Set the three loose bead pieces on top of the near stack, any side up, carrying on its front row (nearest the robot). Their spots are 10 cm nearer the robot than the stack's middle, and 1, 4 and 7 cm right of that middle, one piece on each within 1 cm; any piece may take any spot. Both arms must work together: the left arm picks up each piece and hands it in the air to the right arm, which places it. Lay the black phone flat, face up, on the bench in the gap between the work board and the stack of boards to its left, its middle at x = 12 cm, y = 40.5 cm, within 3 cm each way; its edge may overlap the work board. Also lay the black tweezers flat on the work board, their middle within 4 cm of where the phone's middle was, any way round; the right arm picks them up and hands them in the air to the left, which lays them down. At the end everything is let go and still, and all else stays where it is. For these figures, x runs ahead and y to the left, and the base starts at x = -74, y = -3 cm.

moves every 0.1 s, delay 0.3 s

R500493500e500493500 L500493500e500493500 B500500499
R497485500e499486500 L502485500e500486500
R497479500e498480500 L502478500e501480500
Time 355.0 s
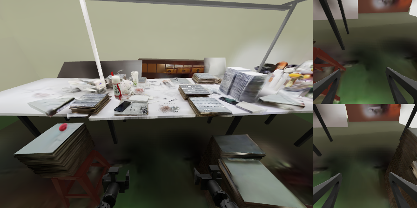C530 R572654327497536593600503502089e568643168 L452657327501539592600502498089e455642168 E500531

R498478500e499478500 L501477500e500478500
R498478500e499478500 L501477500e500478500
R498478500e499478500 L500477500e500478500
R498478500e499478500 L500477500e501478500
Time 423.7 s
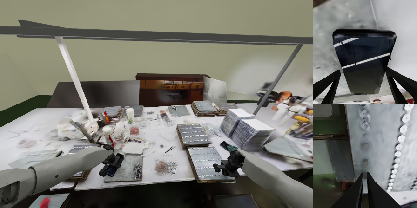C531 R625694334500600500499500600008e658611234 L426706353503599512404499528089e382596264 E500531

L500499498
L499499498
L499498498
L500498499
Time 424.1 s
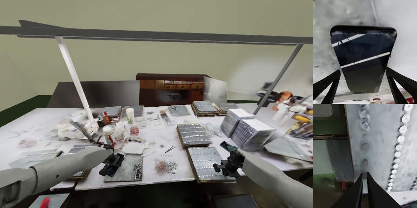C531 R625694334500600500499500600008e658611234 L426706355503599513404499528089e382596264 E500531

R500499500500500499521 L499499499500500500479
R500499500500500500521 L499499499500500500479
R500499500500500500513 L499499499500500500490
L500499500500500500491
L499498500500500500491
hold
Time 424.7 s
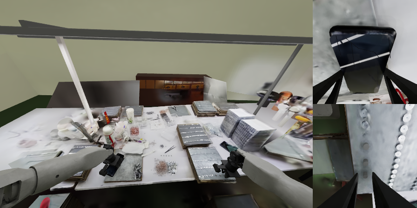C531 R625694334500600500499500600027e658611234 L426706355503599513404499528079e382596264 E500531

hold
R499494500 L499497500
R499489500 L499495500
R496483504500499500500 L499492500
R491478507500497500500 L500490501
R475482525501494500500 L499486502
R459488540501490500500 L498482504501499500490
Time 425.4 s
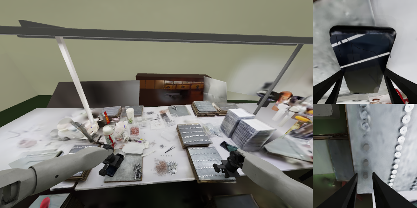C531 R625694334500600500498500600028e658611235 L426706354503599513404499528079e382596264 E500531

R444492552502488501500 L490482505501495500490
R437496551500487502500 L484484505501492500490
R439493553501488502500 L476490501501491500490
R443491555502488501500 L473495499501490500490
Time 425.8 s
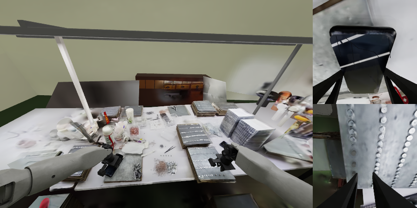C531 R616688343502600500489500599028e653614243 L425703353502599512404499527079e380594263 E500531

R442491555501488501506 L472497498501489500490
R442491554501487501506 L473498498501489500490
R439494552501487500505e448497553 L472498499501489500490
R435498548501487500500e444494551 L471497500501489500490
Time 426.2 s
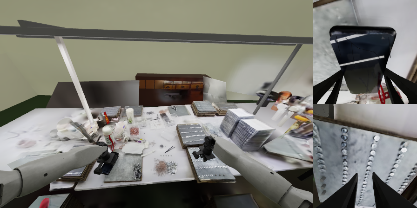C531 R594689360501600500472501596029e636621261 L417699354501599513401499515079e377592259 E500531

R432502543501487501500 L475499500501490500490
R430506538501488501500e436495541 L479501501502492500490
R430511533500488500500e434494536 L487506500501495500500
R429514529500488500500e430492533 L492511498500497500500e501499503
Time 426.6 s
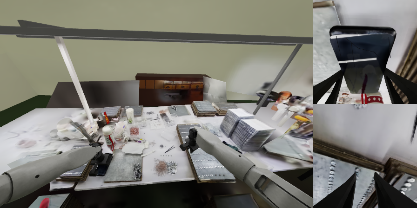C531 R572690377501600500456501590035e617622279 L407699352500599513400500500072e375592256 E500531

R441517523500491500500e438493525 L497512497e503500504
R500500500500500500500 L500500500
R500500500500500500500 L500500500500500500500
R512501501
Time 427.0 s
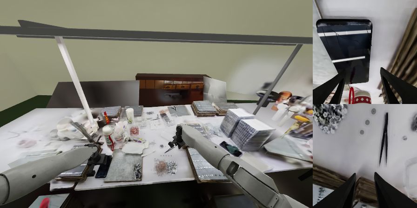C531 R551695388500600500445500583035e597621290 L400702351498599514400499493067e374591255 E500531

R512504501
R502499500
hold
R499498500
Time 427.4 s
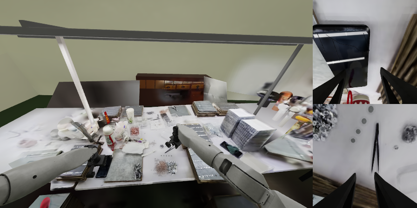C531 R548697389500600500444500583035e592620292 L400703351498599514400499493067e375591255 E500531

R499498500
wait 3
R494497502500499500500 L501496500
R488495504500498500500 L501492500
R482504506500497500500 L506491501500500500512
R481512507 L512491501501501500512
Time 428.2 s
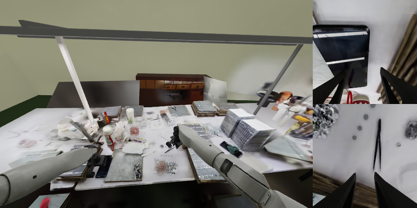C531 R549696389500600500444500583035e592620292 L400703351498599514400499493067e375591255 E500531

R486516505 L516493502501501499516
R491514502 L516495502501501499511
R496509501 L512496503501501500508
R498505501 L511497502
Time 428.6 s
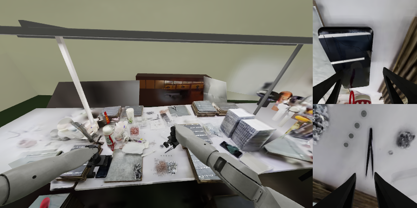C531 R542699391500600500441500581035e585620294 L403702350498599514400499493080e374591255 E500531

R502503502 L509497502
R501502502 L505497502
R501501502 L502497502
L502497501
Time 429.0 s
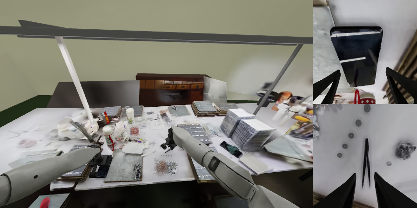C531 R539704391500600500441500581035e580620294 L406702351498599515400499494089e375591255 E500531

L501497501
L501498501
L500498501
hold
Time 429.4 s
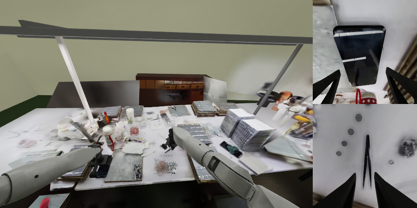C531 R540705391500600500441500581035e580620294 L407701351498599515400499494089e375591255 E500531

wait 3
R499501500500499500500 L501502500
R499504500499498500500 L502505500
R499504500 L503507500
R497503501 L502507500
R498503501 L500506500
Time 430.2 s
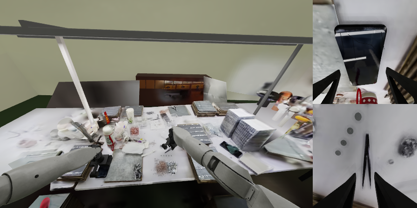C531 R541705391500600500440500580035e579619295 L407701351498599515400499494089e375592256 E500531

R498503500 L499506499
R499502500 L500506498
R500502500 L500506498
R499501500 L500505497
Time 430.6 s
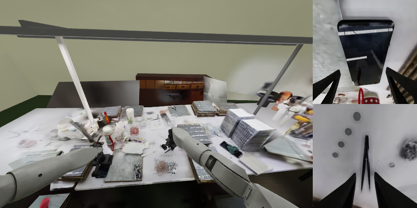C531 R540707392500600499440501580035e577619295 L409702353499599516400500494089e376592257 E500531

L499504497
L499503497
L499502497
L498502497
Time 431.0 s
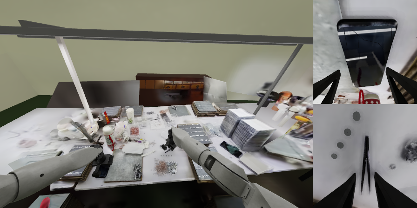C531 R540708392500600499440501580035e576619296 L409703353499599516400500494089e377593257 E500531

L499502497
L499502498
hold
hold
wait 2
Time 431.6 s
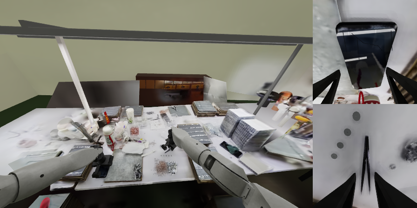C531 R540708392500600499440501580035e576619296 L409704352499599515400499494089e377593257 E500531

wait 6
L496499500
L493499500
L490499499
L490499499
L489498499
L488498499
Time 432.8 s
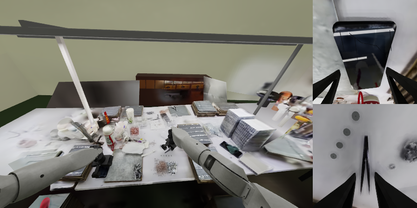C531 R540708392500600499440501580036e576619296 L408705353499599516400500495089e377593257 E500531

L489498498
L490498498
L489498498
L489499498
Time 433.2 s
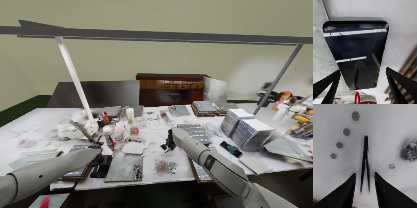C531 R540708392500600499440501580036e576619296 L406705353499599516400500495089e376593257 E500531

L489500498
L490500498
L490500498
L491499498
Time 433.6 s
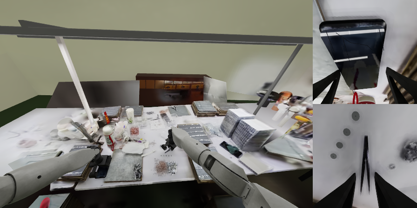C531 R540708392500600499440501580036e576619296 L404705352501599516400501495090e376593256 E500531

L492496498
L494493498
L495487498
L497483498
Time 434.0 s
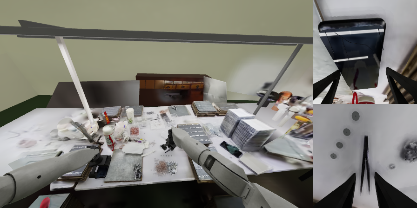C531 R540708392500600499440501580036e576619296 L404705353501599516400502495090e376593256 E500531

L499477500
L500474502
L499481503
L498490502
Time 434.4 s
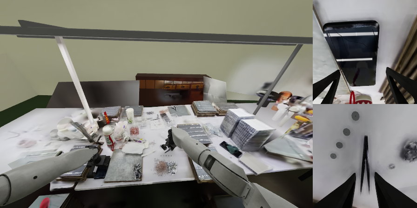C531 R540708392500600499440501580036e576619296 L402702351498599515400499494090e375591255 E500531

L499496500
L499497499
L499498498
L499498498
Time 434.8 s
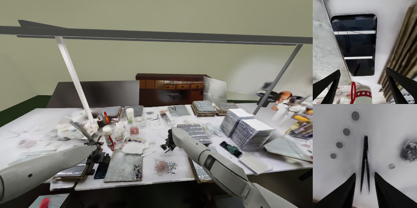C531 R540708392500600499440501580036e576619296 L402697352498599516400499494090e373589254 E500531

L499498499
L499498499
hold
hold
hold
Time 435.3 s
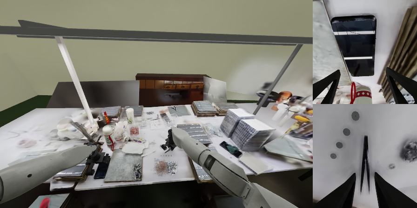C531 R540708392500600499440501580036e576619296 L401697352498599516400499494090e373589254 E500531

hold
R500499500500499500471
R500499500500499500471
R499499501501500500485
R499499501501500500493
R499498501500500500493
R499498500500500500493
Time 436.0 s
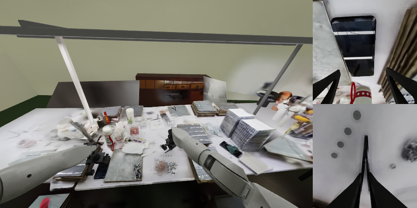C531 R540708392500600499439501579015e576619296 L401697352498599516400499494090e373589254 E500531

R500494500 L501487500500499499500
R500489499 L501475501
R495478497499502505490 L513466504500494492500
R495473493499504510490 L524461511501488485500
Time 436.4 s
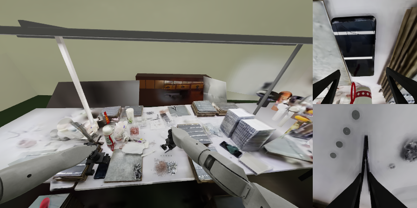C531 R540708392500600500439500579015e576619295 L402696351498599515400499494090e373588253 E500531

R493476489498508517490 L532472511499485481500
R491483484497510521490 L533486508498485480500
R487488480495510524490 L534493506496485480500
R486491479494509524490 L535496505495485481500
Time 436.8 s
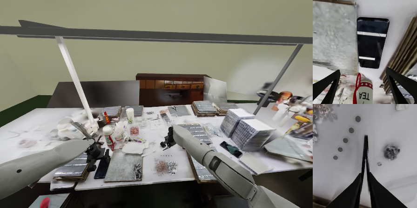C531 R534699392489599501442492581015e582620293 L409684353512598514403515482090e371585252 E500531

R485492479494508523490 L535495506493485481492
R482489480494508524490 L536493507493486480492
R481487481493507525490 L535493509492487480490
R481487481492507525490 L535494508490487481494
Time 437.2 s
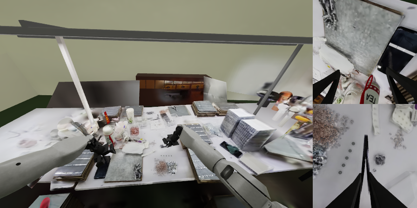C531 R530692387456590500460480590015e591627286 L423680355537592514417540460088e372586253 E500531

R481488481491506524490 L535495507489488481491
R479488480491505524490 L537494507489488481494
R477486480491504525490 L537494507487489481490
R477486479490503525490 L536494507486490481493
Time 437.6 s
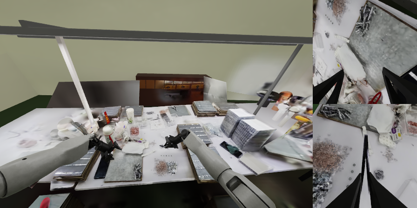C531 R523686381427568500480478595015e593634278 L437676358560579513442554440074e375590256 E500531

R478486480489501525490 L537494508486491481491
R477486481489500525490 L538494507485492481494
R475486482490501524490 L537494507484493482490
R473486482490501524490 L537495507484494482494
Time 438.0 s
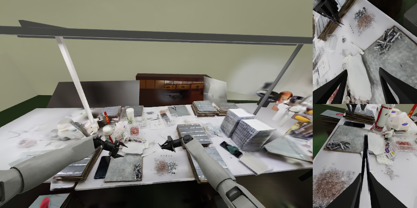C531 R515679375408538500493485599015e588640271 L451673361579561511469554422060e379595260 E500531

R475492485493499516490 L538494507483495482491e525526511
R478497490496498508490 L538495507483496482494e528528510
R487497495499499503490 L540498504482498481490
R492495498 L540501501480500482494
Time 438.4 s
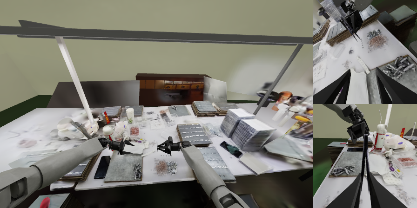C531 R507673370400506500500498600015e580644267 L465669364592539508490540409048e387601265 E500531

R497497499 L546497505481500483500
R497497499 L551493507482500483500
R497497499 L549495504488501488500
R498497499 L544498503493501493500e528518506
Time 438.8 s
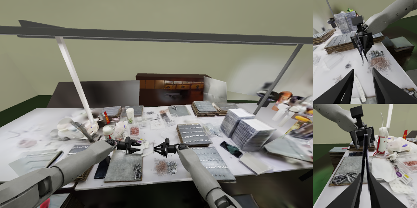C531 R501674368400502499499501600015e576645265 L479667366599515503501516401036e398611270 E500531

R499497499 L531501500496500498500e519513502
R500497499 L520503500
R500498498 L511504498
R499498499 L508501500
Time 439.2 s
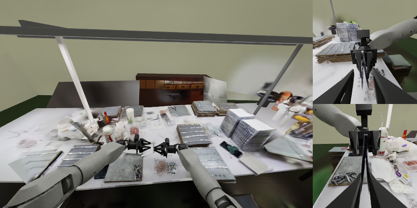C531 R501674368400502499499501600015e576645265 L497663369600499501501501400036e409618274 E500531

L507500500
L507500500
L505500500
L505500500
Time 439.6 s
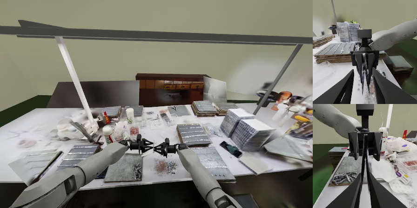C531 R500674368400502499499501600015e576645265 L500664369600500502502500400036e411620274 E500531

L504500500
L503500500
L503500500
L503500500
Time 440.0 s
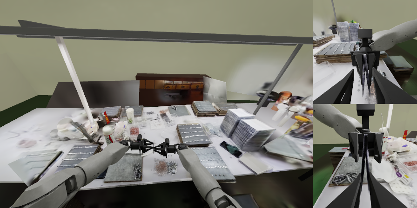C531 R500674368400501499499501600015e576645265 L501665369600500503503500400036e411620274 E500531

L502499500
hold
hold
hold
L500501499
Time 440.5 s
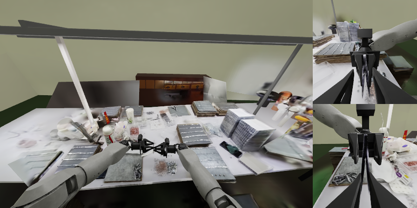C531 R500673368400501499499501600015e576645265 L502665369600500502502500400036e412620275 E500531

L500503498
L501504498
L501505497
L501504497
L501503498
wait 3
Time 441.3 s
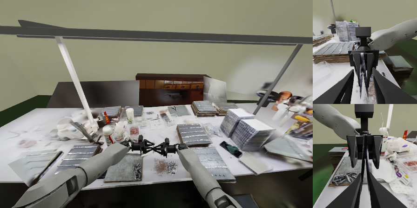C531 R500673368400501499499501600015e576645265 L503666368600500502502500400036e412621274 E500531

hold
L500500499500500500464
L500499499500501500464
L500499499500501500480
L500499500500500500490
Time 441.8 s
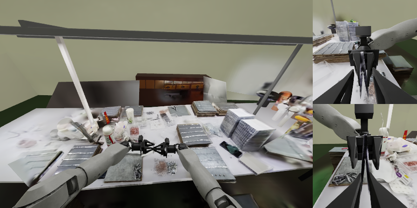C531 R500673368400501499499501600015e576645265 L503667368600500502502500400028e413621274 E500531

L500498500500500500490
L500498500500500500490
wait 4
R500499500500500500522
R500499500500500500522
R500499500500500500517
hold
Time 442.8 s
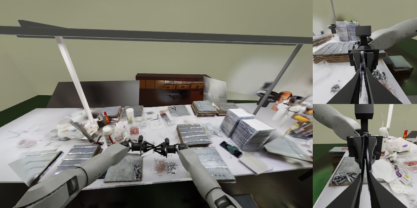C531 R500674368400502498498501600016e576645265 L503667368600500502502500400011e413621274 E500531

hold
hold
hold
R508499500 L493499500
